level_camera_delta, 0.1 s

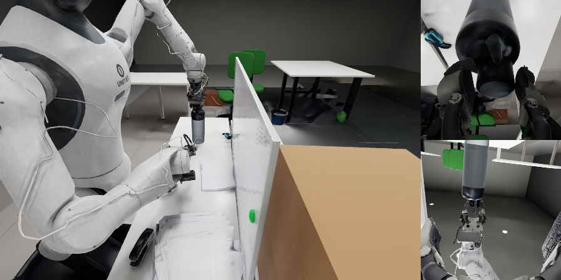R -125 482 775, 0 37 93, -99 12 -5, 120. L -79 392 1083, 0 99 14, -99 -1 10, 44. Camera 646, 0 49 87, 100 0 0

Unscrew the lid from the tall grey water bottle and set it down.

R493506524504503506500 L491497473499499499478
